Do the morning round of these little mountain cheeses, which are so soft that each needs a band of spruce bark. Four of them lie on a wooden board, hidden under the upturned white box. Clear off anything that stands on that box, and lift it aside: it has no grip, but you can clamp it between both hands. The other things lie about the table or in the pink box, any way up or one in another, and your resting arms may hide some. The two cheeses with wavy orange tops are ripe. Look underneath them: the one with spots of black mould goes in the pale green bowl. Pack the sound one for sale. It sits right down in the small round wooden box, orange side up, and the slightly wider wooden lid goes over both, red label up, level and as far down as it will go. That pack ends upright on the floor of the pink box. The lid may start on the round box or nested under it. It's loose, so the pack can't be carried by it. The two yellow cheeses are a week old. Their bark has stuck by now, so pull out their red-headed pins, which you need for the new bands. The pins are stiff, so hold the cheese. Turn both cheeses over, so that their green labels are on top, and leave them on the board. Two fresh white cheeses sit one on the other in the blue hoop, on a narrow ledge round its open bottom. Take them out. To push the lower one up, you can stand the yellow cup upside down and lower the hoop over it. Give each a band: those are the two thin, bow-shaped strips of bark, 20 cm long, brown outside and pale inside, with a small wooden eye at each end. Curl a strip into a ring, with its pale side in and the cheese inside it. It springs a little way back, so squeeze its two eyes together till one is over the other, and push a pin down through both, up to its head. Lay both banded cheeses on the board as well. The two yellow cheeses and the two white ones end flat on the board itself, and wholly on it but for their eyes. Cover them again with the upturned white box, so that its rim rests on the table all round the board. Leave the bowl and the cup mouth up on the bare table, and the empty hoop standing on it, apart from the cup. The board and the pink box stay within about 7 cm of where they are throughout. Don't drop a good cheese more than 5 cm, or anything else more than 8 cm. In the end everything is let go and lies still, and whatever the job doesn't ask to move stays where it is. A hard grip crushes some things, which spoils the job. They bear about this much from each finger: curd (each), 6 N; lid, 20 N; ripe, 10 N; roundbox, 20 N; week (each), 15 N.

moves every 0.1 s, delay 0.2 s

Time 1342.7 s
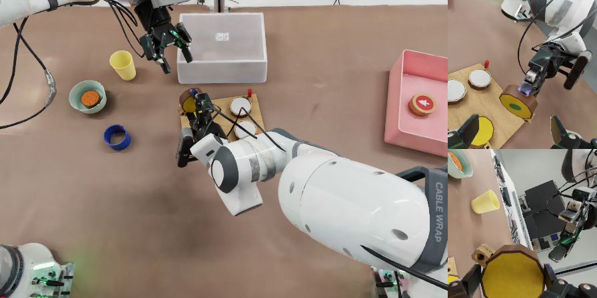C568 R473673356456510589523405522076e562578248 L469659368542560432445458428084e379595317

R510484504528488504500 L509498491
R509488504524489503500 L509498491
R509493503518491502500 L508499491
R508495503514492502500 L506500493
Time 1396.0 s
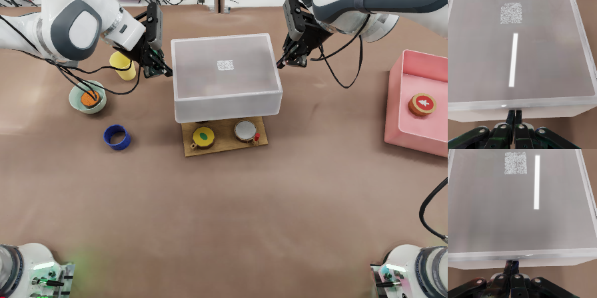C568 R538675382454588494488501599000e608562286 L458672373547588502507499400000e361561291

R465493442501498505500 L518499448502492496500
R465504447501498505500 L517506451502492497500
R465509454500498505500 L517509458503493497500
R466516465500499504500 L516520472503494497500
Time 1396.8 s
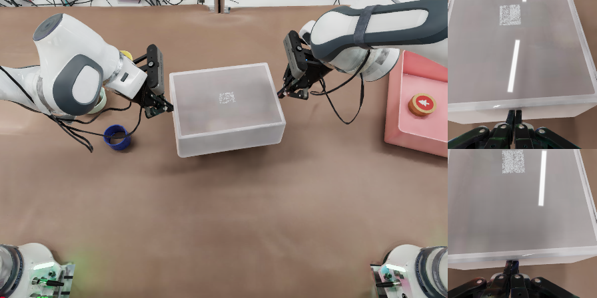C568 R538684363453588493485500599000e609558279 L459679349546588506512501401000e365554279

R471517492500499503500 L515531504500496495500
R472515493500499503500 L514529503500496496500
R473512494500499503500 L512526504500496496500
R474510496500500503500 L510522505501496497500
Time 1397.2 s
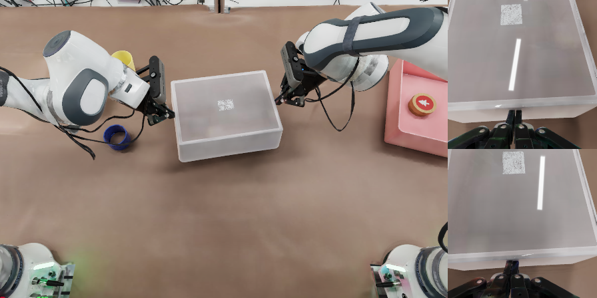C568 R538692362453588493485500599000e607560283 L459688349547588506512500401000e365558286

R475506498500500503500 L509517507502496497500
R475503499500500503500 L508513508502497497500
R476500499500500503500 L508507507502497498500
R477499499 L509503507502497498500
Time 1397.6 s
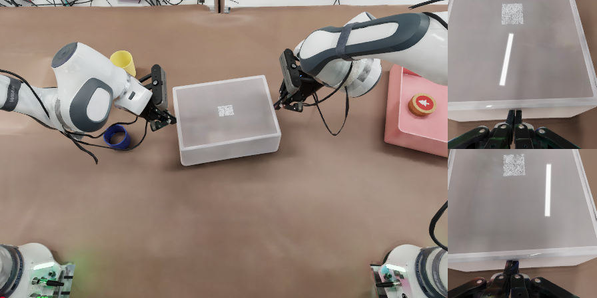C568 R538697362453588492485501599000e606562285 L459695348548588505513499401000e364562292

R482499500 L505500507502497498500
R487499502 L500499507502497498500
R492498504 L495499507502497498500
R496498505 L491499507502496498500
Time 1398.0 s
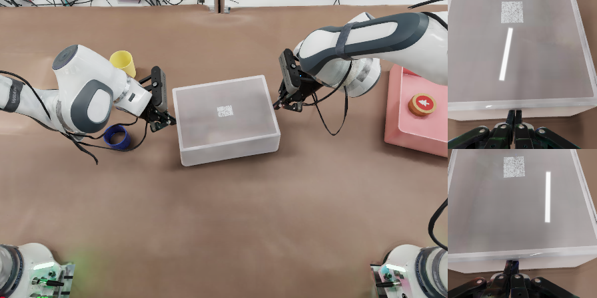C568 R538697362452588492485500599000e605562286 L458697348548587505513498401000e364563294

R499498506 L488499507502496498500
R502498506 L485500505501496499500
R505498506 L482502503501496499500
R505498505 L482505502501496500500
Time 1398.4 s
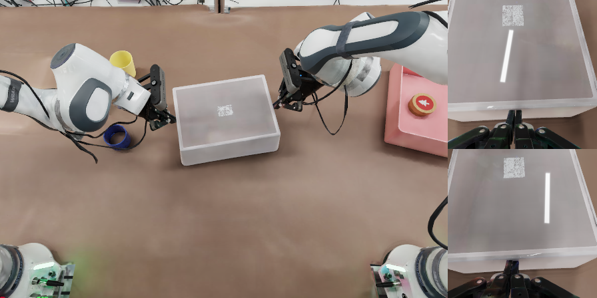C568 R538697362452587493485500599000e606562286 L459695349550587506512499401000e363563294

R508499506 L479507500500496501500
R510499506 L476508499500496501500
R509499505 L477508498500496501500
R507499505 L478509497500496501500
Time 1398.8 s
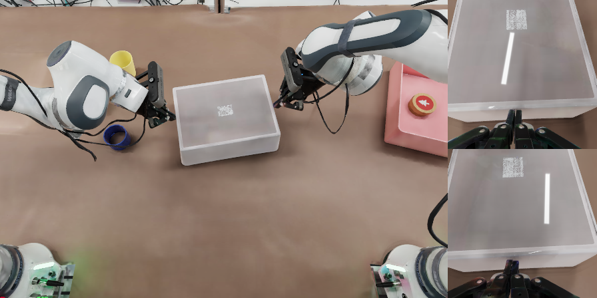C568 R539697363451587493485500599000e606562286 L458694351551586506512500401000e361563294

R505498504 L479510496500496502500
R503498503 L481510495500496502500
R503498503 L482510495500496502500
R503499503 L482510495500496502500
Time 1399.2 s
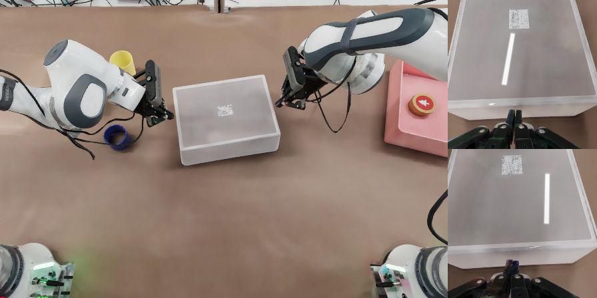C568 R540697363451587493485500599000e607562286 L457694351551586507512500401000e360563294

R503499503 L481510495500496502500
R503499502 L481510495500496502500
R503499502 L481510495500496502500
R503499502 L481510495500496502500
R503499502 L481510496500496502500
R503499502 L483509496500496502500
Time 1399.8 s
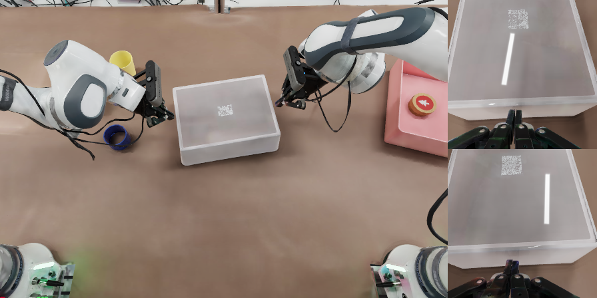C568 R540697364451587492485500599000e607562286 L457694351551586506512500401000e360563294

R502499502 L487506498500497501500
L492503499
L494502500
L495501500
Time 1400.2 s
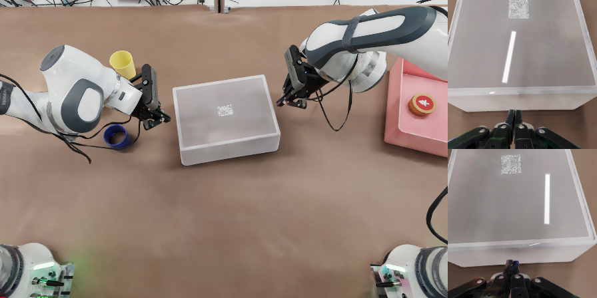C568 R541697364451587492485500599000e607562286 L454696350550586507514500401000e359563294

L495501499
L495501499
L495501500
L494501500
L494502500
L494502500
L494502500
L494502499
L494502499
L495501499
L496501500
L497500500
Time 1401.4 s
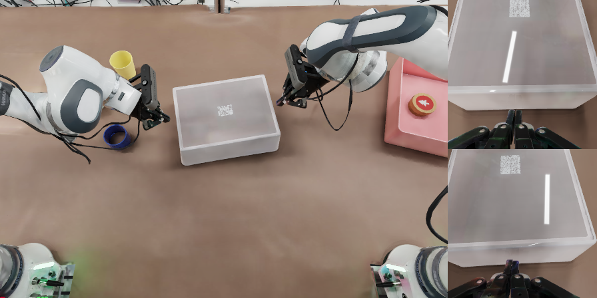C568 R541696364451587492485500599000e607562286 L453696350550586508515500401000e359563294

L497500500
L497500500
L497500500
L497500500
L497500500
L497500499
L498500499
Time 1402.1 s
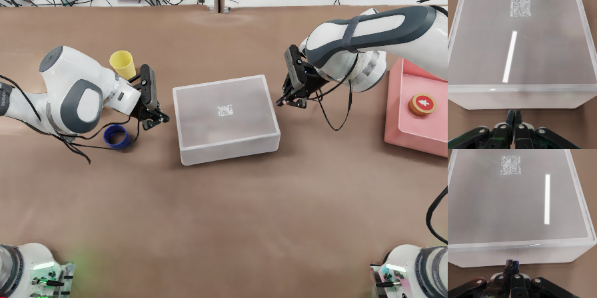C568 R540696364451587492485500599000e607562286 L453696350551586508515500401000e359563294

L498500499
hold
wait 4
R504497501500500500540 L494495500500500501540
R508494501500500500540 L489490499500500501540
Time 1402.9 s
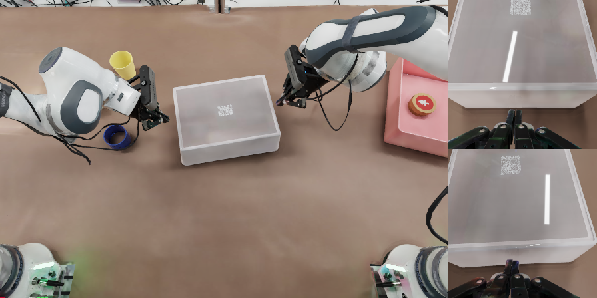C568 R540696364451587492485500599000e607562286 L453696350550586508516500401000e359563293

R518485503500500500540 L479482497500500501540
R526476503500499500538 L469476495500500502538
R534466503500499500525 L461471493499501502527
R539459502500499500512 L457470492499501503515
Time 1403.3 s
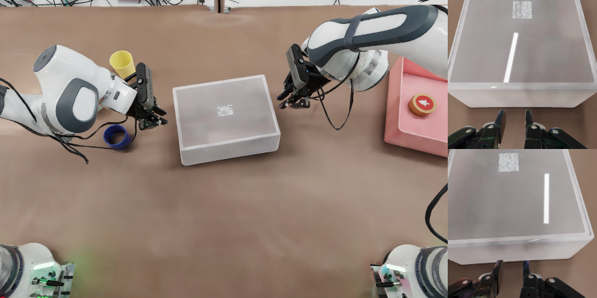C568 R543696365451587493485500599031e607562286 L451693350552585509516500401029e356561291

R539460499 L460473492499501504500
R538465495 L464478493500500504500
R531474491 L475485494500500503500
R525482489500498498500 L483489496
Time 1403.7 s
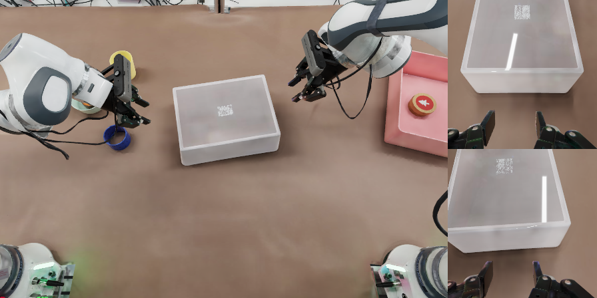C568 R551687369449586493487500599050e611559283 L440684349552585508516500401050e349556280

R518490488500497497500 L492493499
R513494488500497497500 L498495502
R511496488499497497500 L501496504
R511496488499498497500 L502496504
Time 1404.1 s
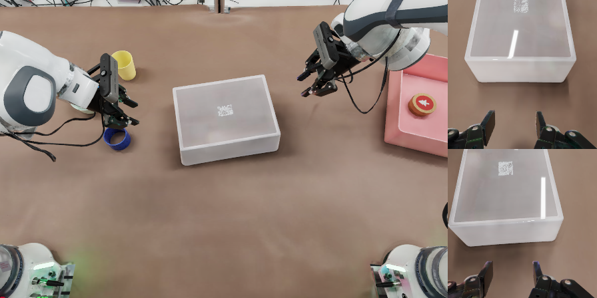C568 R555683370448585494487499599050e613557280 L434681346550586509517500401050e346553273

R511495489499498497500 L502496505
R511495490500498497500 L502495505
R511495490500498498500 L502495505
R510495490 L502495505
R510495490 L502495505
R510495490 L501495505
R510495490 L501496506
R510495490 L501496506
